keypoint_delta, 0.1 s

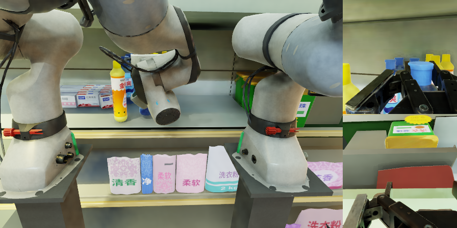R 482 -42 699, -1 86 50, -100 1 -4, 88. L -95 142 853, -27 -27 93, 96 -1 27, 34. Camera 369, 1 38 92, 100 -2 0

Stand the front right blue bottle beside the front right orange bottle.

L492505480464498490529497508
